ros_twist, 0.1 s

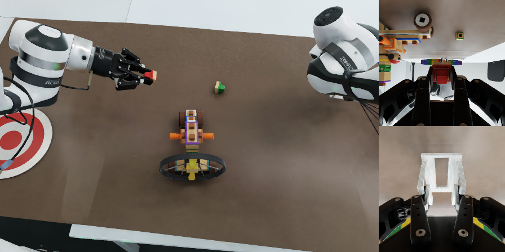R 620 -448 58, -3 -52 -85, 100 -7 1, 43. L 528 186 176, 10 -87 -49, 99 11 1, 31. Camera -7 8 859, 49 6 -87, 10 -99 -1

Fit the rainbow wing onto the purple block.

right_twist: {linear: {x: -0.009, y: 0.057, z: 0.118}, angular: {x: 0.70, y: 0.05, z: 0.06}}
right_gripper: {position: 0.003}
left_twist: {linear: {x: 0.000, y: 0.000, z: 0.000}, angular: {x: 0.00, y: 0.00, z: 0.00}}
left_gripper: {position: 0.001}
